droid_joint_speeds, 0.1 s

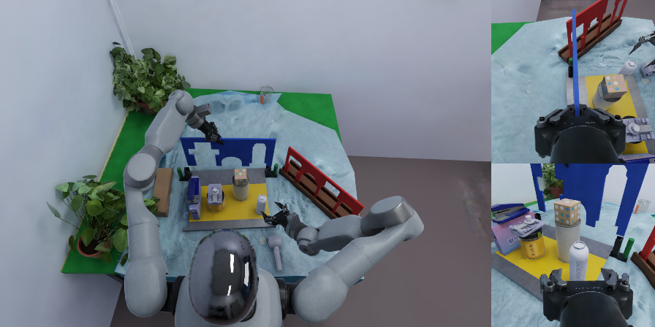R joints 43 41 -135 124 82 27 31, 445 -141 152, 71 47 -52, 58 -82 4, 77. L joints -32 -72 84 -31 -54 11 79, 691 78 313, 4 -51 -86, -100 -2 -3, 8. Camera -132 -40 1397, 55 1 -84, 2 -100 1

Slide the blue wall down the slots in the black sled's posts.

[-0.22, -0.20, 0.18, -0.06, -0.16, -0.10, -0.02, 0.24, 0.01, 0.03, 0.00, -0.01, -0.02, 0.11, -0.02, 1.00]
